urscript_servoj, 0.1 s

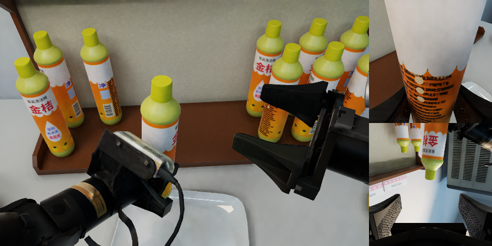R joints 16 71 -33 -59 -53 46, 265 -50 301, 48 88 1, -88 48 2, 83. L joints -30 84 -27 16 -32 -12, 316 75 150, 73 -56 -39, -62 -78 -2, 42. Camera 22 32 550, 69 0 -72, -1 -100 -1
servoj([0.2879, 1.2403, -0.5760, -1.0273, -0.9255, 0.8000]) # right
rq_move(42) # right
servoj([-0.5265, 1.4732, -0.4770, 0.2843, -0.5558, -0.2045]) # left
rq_move(146) # left

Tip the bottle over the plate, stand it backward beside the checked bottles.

servoj([0.2254, 1.1677, -0.5471, -1.3242, -0.8891, 1.0027]) # right
rq_move(39) # right
servoj([-0.6079, 1.4846, -0.5300, 0.5860, -0.7006, -0.4020]) # left
rq_move(255) # left
